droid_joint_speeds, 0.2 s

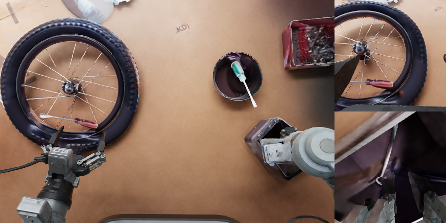R joints -67 41 -6 101 -55 -29 -72, 268 -354 85, 4 -23 -97, 99 13 1, 20. L joints 114 -74 -30 -123 -9 16 -1, 306 211 231, 81 -11 -58, -15 -99 -2, 101. Camera 294 3 847, 9 0 -100, 0 -100 0

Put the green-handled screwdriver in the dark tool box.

[0.00, -0.05, 0.03, 0.11, 0.00, -0.03, -0.10, 0.80, 0.00, 0.00, 0.00, 0.00, 0.00, 0.00, 0.00, 0.00]
